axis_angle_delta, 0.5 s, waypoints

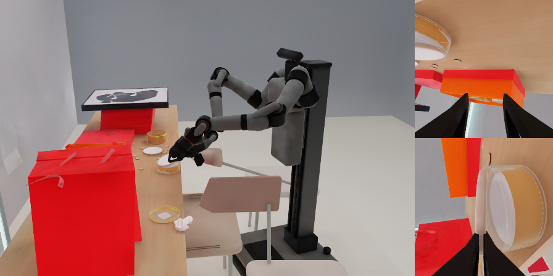R 525 -80 65, 96 6 -28, -28 -2 -96, 4. L 599 94 132, 44 -51 -74, 62 77 -16, 35. Camera 992 1643 804, -32 -88 -34, -94 34 0

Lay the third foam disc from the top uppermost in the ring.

right position: 0.1 0.0 -0.2; rotation: 0.18 -0.95 -0.25 0.1; gripper: 1.9
left position: 0.0 0.2 -0.1; rotation: -0.20 0.22 0.96 0.6; gripper: 3.6
